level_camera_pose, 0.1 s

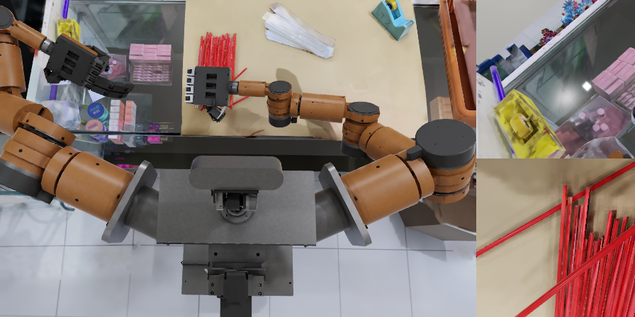R -127 1236 480, 5 100 6, 74 0 -67, 7, tips -96 -84 138, -82 -93 137, -52 -100 131, -37 -90 43, -19 -109 35. L -510 1180 591, -1 82 57, 100 0 0, 151, tips -94 46 167, -183 207 115, -160 232 111, -37 90 43, -19 109 34. Camera 1270, 0 98 22, 100 0 0
R468809370505600506574500433007t500500500i500500500m500500500r500500500l500500500 L372795398499582557600500500151t500500500i500500500m500500500r500500500l500500500

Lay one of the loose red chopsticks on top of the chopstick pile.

R462809378506600506572500431006l500500499 Lm500500501
